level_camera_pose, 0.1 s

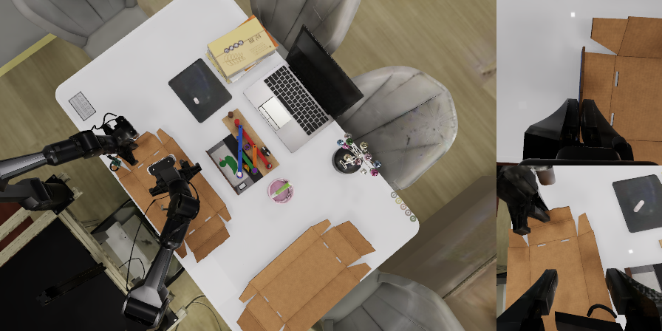R -236 907 67, -35 79 50, 87 7 49, 56. L -403 1003 159, 19 97 16, 63 1 -78, 2. Camera 1063, 0 100 9, 100 0 0
R441727267465579550587507549056 L399751290519597516563501422002

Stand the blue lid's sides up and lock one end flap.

R444743273459574554579500561055 L399751290516597519562505422000
